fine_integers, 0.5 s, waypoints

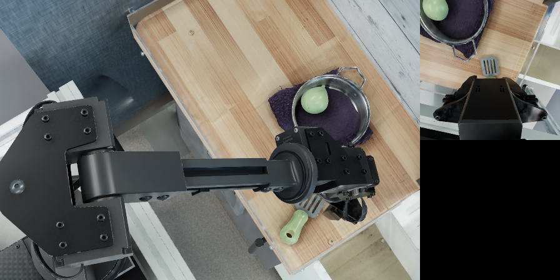R 259 -88 72, -1 0 -100, 31 -95 0, 39. Camera 98 -118 770, 12 21 -97, 86 -51 0
25880,-8782,7153,31011,4999,-237,3884

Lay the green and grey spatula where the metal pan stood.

22574,-10563,5153,30608,7049,-196,4002
